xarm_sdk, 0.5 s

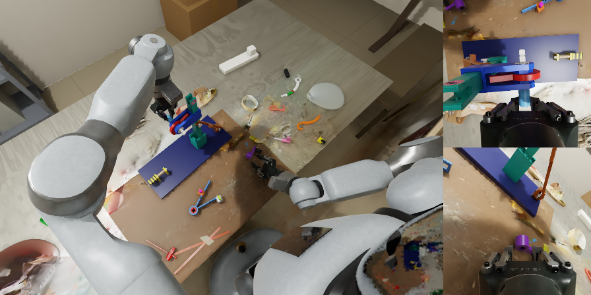R 388 -203 38, 82 0 -57, 42 -67 61, 35. L 625 34 254, 9 1 -100, -15 99 0, 20. Camera 138 129 960, 36 -24 -90, -55 -83 0
right.set_servo_cartesian([388.1, -203.3, 37.6, 132.9, -33.7, 63.0])
right.set_gripper_position(295)
left.set_servo_cartesian([625.3, 33.7, 254.5, -179.9, 5.1, -171.4])
left.set_gripper_position(165)

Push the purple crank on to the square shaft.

right.set_servo_cartesian([408.2, -204.0, 25.9, 132.8, -33.7, 62.4])
right.set_gripper_position(286)
left.set_servo_cartesian([625.2, 33.8, 254.4, -179.9, 5.1, -171.3])
left.set_gripper_position(0)
